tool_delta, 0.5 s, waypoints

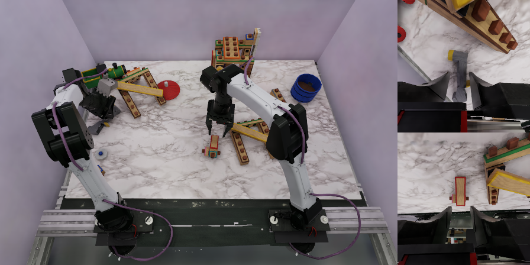R 73 748 417, -6 100 -8, 99 4 -15, 49. L -391 807 541, 28 86 44, 83 2 -56, 50. Camera 848, 0 88 48, 100 0 0

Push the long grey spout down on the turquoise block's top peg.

R500500500499499501501 L490505513498498498499
